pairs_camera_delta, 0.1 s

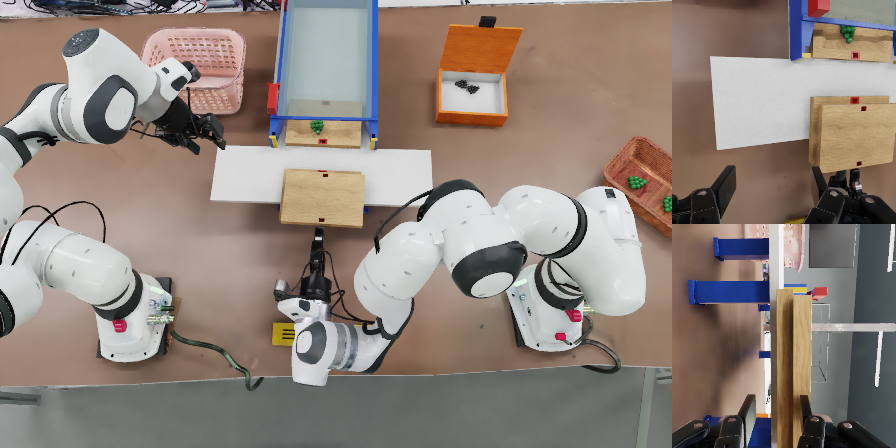R -40 28 1214, 6 -92 39, -2 -39 -92, 40. L -279 -170 1082, 36 36 86, 93 -10 -35, 66. Camera 1267, -1 -38 -93

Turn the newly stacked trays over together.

R: position x=-3 y=-2 z=+2 rotation rx=+0.3 ry=-0.2 rz=-0.1 grip=-1 | L: position x=+0 y=+0 z=+0 grip=-1
